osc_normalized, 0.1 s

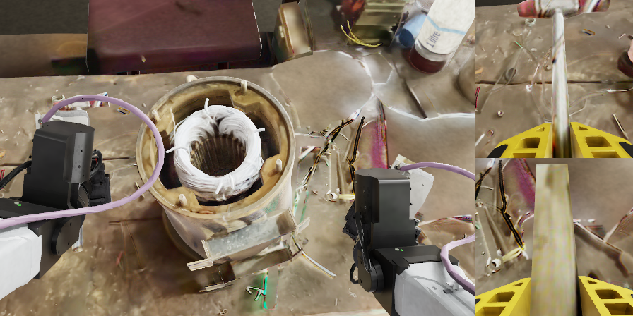R 321 -280 78, 63 -39 -67, -53 -85 -1, 33. L 386 191 113, 75 14 -64, 13 -99 -7, 13. Camera 1 0 720, 55 -7 -83, -4 -100 6

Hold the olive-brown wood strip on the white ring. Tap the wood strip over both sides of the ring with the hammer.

[0.001, 0.001, -0.091, -0.005, 0.042, 0.000, 1.00, -0.005, 0.002, -0.114, 0.009, 0.023, -0.003, 1.00]
